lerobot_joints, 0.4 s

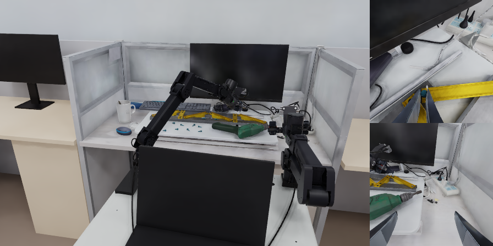R joints 6 2 2 -4 5 -6, 243 -293 111, 99 2 -11, 3 -99 11, 88. L joints -36 137 115 -13 -1 1, 540 -78 58, 65 -46 -60, -57 -82 0, 9. Camera -964 -97 593, 90 20 -39, 22 -98 1
{"right_j1.pos": 6.2, "right_j2.pos": 2.0, "right_j3.pos": 1.8, "right_j4.pos": -4.5, "right_j5.pos": 4.6, "right_j6.pos": -6.0, "right_grip.pos": 100, "left_j1.pos": -35.7, "left_j2.pos": 136.9, "left_j3.pos": 115.2, "left_j4.pos": -13.2, "left_j5.pos": -1.1, "left_j6.pos": 0.9, "left_grip.pos": 10}

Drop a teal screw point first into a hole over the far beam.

{"right_j1.pos": 6.2, "right_j2.pos": 2.0, "right_j3.pos": 1.8, "right_j4.pos": -4.5, "right_j5.pos": 4.6, "right_j6.pos": -6.0, "right_grip.pos": 100, "left_j1.pos": -35.5, "left_j2.pos": 138.4, "left_j3.pos": 115.2, "left_j4.pos": -12.7, "left_j5.pos": -0.7, "left_j6.pos": 1.0, "left_grip.pos": 0}
